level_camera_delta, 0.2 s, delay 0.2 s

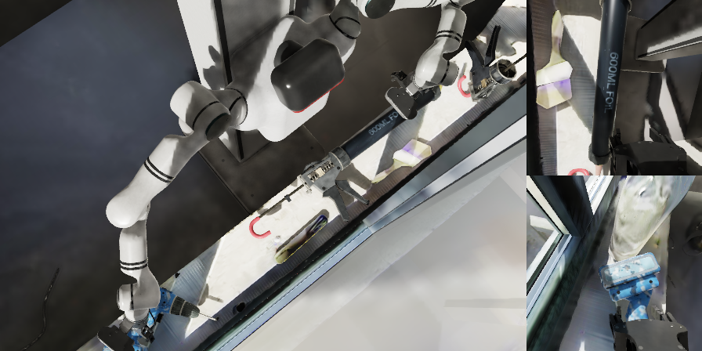R -346 1454 -74, -19 94 -28, -82 0 58, 64. L 414 1381 623, 1 95 31, -67 -23 71, 63. Camera 1495, 0 97 25, 100 0 0

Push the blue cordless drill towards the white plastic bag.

R512441518500500500501 L500500500500500500501
